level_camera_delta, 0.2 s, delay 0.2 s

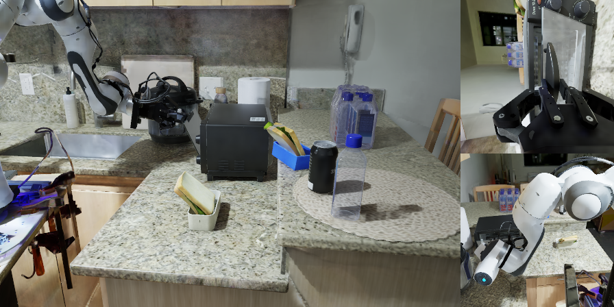R -180 340 1372, 96 19 -22, -19 98 1, 26. Camera 512, 0 33 94, 100 0 0

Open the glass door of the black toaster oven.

R503498500500500500536
